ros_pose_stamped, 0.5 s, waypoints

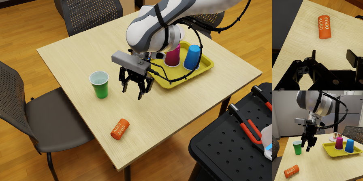R 479 332 145, -15 41 -90, 94 34 0, 70. Camera 2 669 836, 53 -40 -75, -61 -79 -1
pose: {position: {x: 0.4791, y: 0.3322, z: 0.1453}, orientation: {x: -0.559, y: -0.799, z: -0.126, w: 0.184}}
gripper: {position: 0.0700}

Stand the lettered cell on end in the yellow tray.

pose: {position: {x: 0.4561, y: 0.3892, z: 0.0773}, orientation: {x: -0.511, y: -0.770, z: -0.211, w: 0.318}}
gripper: {position: 0.0696}
